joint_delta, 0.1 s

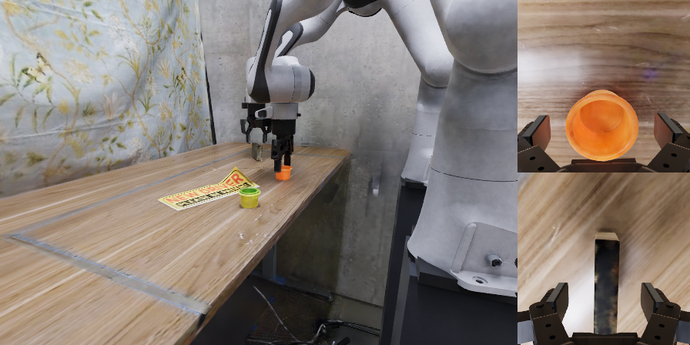R joints -5 32 -4 -106 3 138 -7, 636 -342 83, 0 0 -100, -75 -67 0, 60. L joints -16 27 -22 -127 20 151 -98, 424 -92 39, 0 0 -100, 0 -100 0, 85. Camera 119 753 254, 41 -88 -25, -91 -42 0

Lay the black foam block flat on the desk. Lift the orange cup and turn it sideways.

R501520499498502521509501 L500503502499501505500500
